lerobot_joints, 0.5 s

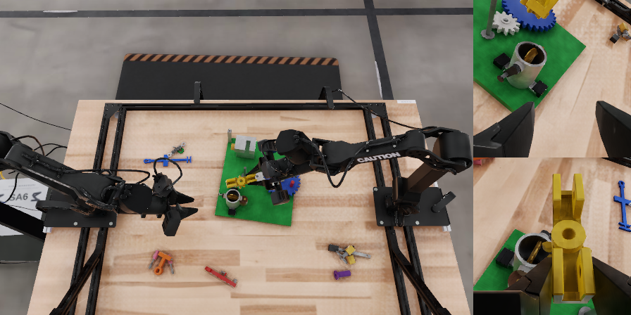R joints -9 93 52 5 -11 -24, 45 -13 141, -5 82 -58, 95 22 23, 21. L joints -18 56 24 0 -22 -42, -33 152 146, 12 -86 -50, -84 -36 41, 37. Camera -306 25 1042, 42 0 -91, 0 -100 -1
{"right_j1.pos": -8.9, "right_j2.pos": 92.5, "right_j3.pos": 52.2, "right_j4.pos": 4.6, "right_j5.pos": -10.7, "right_j6.pos": -24.5, "right_grip.pos": 26, "left_j1.pos": -18.0, "left_j2.pos": 55.9, "left_j3.pos": 23.8, "left_j4.pos": -0.4, "left_j5.pos": -22.0, "left_j6.pos": -42.3, "left_grip.pos": 46}

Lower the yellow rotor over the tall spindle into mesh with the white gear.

{"right_j1.pos": -18.5, "right_j2.pos": 95.0, "right_j3.pos": 55.8, "right_j4.pos": -3.0, "right_j5.pos": -14.9, "right_j6.pos": -13.2, "right_grip.pos": 5, "left_j1.pos": -22.8, "left_j2.pos": 37.5, "left_j3.pos": 17.5, "left_j4.pos": -15.2, "left_j5.pos": -37.2, "left_j6.pos": -22.7, "left_grip.pos": 46}
